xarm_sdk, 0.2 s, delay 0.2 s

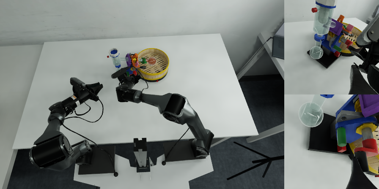R 385 35 124, 78 -18 -60, 19 -85 50, 29. L 296 200 205, 68 -68 -27, -64 -74 22, 15. Camera -144 -4 924, 46 -1 -89, -6 -100 -1
right.set_servo_cartesian([385.1, 34.9, 124.3, 140.6, -38.6, 39.5])
right.set_gripper_position(250)
left.set_servo_cartesian([295.6, 200.0, 205.2, 140.6, -69.2, -3.5])
left.set_gripper_position(130)

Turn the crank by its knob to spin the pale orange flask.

right.set_servo_cartesian([364.3, 35.0, 124.3, 140.9, -37.3, 39.5])
right.set_gripper_position(258)
left.set_servo_cartesian([295.4, 199.8, 205.2, 140.7, -69.3, -3.7])
left.set_gripper_position(136)
